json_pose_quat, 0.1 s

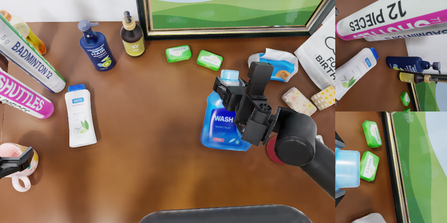R 436 -143 119, 76 13 -64, 2 -98 -19, 62. L 258 425 196, 74 -33 -59, -40 -92 1, 107. Camera 154 43 827, 26 0 -97, -1 -100 0
{"right": {"position": [0.436, -0.143, 0.119], "rotation": [0.089, -0.904, 0.032, -0.418], "gripper": 0.062}, "left": {"position": [0.258, 0.425, 0.196], "rotation": [0.098, 0.874, -0.179, 0.441], "gripper": 0.107}}

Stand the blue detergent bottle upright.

{"right": {"position": [0.438, -0.149, 0.148], "rotation": [0.077, -0.868, 0.042, -0.489], "gripper": 0.021}}
